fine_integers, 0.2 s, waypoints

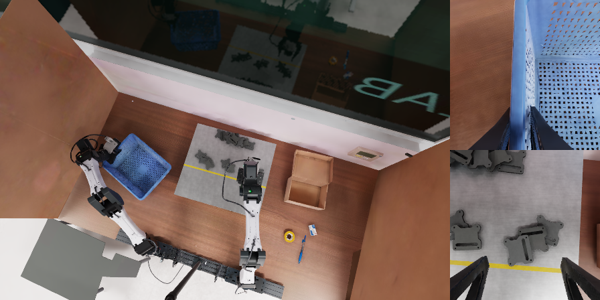R 486 -113 224, 47 5 -88, 11 -99 0, 71. L 413 604 91, 57 -21 -80, -35 -94 0, 15. Camera 228 -86 1475, 25 10 -96, 31 -95 -1
48588,-11345,22358,-30137,-1666,-7658,7107,41273,60361,9148,28294,-5174,9551,1503

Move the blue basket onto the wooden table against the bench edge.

48573,-11320,22378,-30131,-1666,-7655,6992,36348,61223,15872,28492,-2781,10162,0
